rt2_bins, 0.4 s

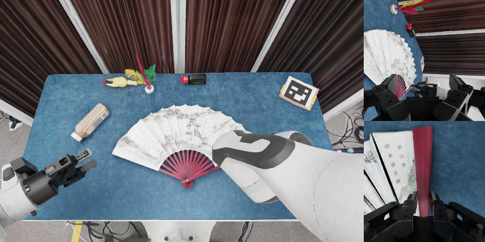R 417 -183 36, 12 18 -98, -90 -39 -19, 21. L 357 262 210, 65 -73 -22, 11 -19 98, 85. Camera 242 1 779, 39 3 -92, 6 -100 -1

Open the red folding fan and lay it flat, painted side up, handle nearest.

0 127 126 137 128 127 128 159 128 128 128 127 127 128 0
